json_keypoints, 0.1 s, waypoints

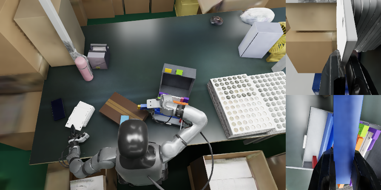R 285 -135 203, 29 5 -95, 96 -2 29, 17. L 233 421 71, 98 20 0, 0 0 -100, 6. Camera -131 -30 1120, 47 0 -88, -5 -100 -2
{"right": {"points": [250.0, -141.7, 317.3, 267.4, -134.8, 197.4, 302.7, -135.5, 208.1]}, "left": {"points": [115.7, 397.3, 71.0, 233.2, 421.5, 58.3, 233.2, 421.5, 83.9]}}

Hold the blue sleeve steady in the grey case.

{"right": {"points": [250.6, -140.6, 318.1, 275.6, -134.8, 200.4, 294.7, -135.1, 206.2]}, "left": {"points": [116.4, 396.2, 92.9, 234.0, 419.9, 82.6, 234.0, 420.0, 102.6]}}
